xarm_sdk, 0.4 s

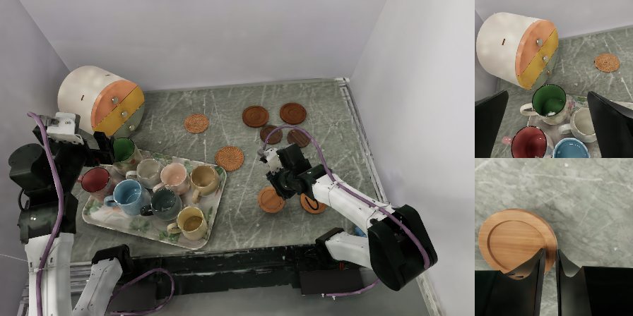R 218 -189 58, 40 30 -87, 61 -79 1, 11. L 282 315 342, 99 -8 -14, -10 -98 -14, 92. Camera -140 -40 909, 50 -2 -87, -7 -100 -2
right.set_servo_cartesian([218.4, -189.2, 58.3, 179.3, -30.0, 38.1])
right.set_gripper_position(102)
left.set_servo_cartesian([282.1, 314.6, 341.7, -133.9, -78.6, -51.4])
left.set_gripper_position(844)

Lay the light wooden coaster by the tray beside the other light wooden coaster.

right.set_servo_cartesian([210.3, -191.9, 24.1, 180.2, -26.7, 38.7])
right.set_gripper_position(0)
left.set_servo_cartesian([282.1, 314.4, 341.8, -133.7, -78.6, -51.7])
